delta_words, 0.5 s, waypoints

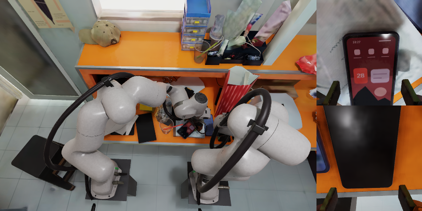R 437 1127 375, 0 99 -16, 100 0 -3, 91. L 211 1104 459, 0 100 -2, 67 -1 -75, 91. Camera 1156, -1 87 48, 100 1 0

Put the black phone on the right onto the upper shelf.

R left 1 down 3 tipaway 0 L right 6 down 1 away 4 tipaway 1
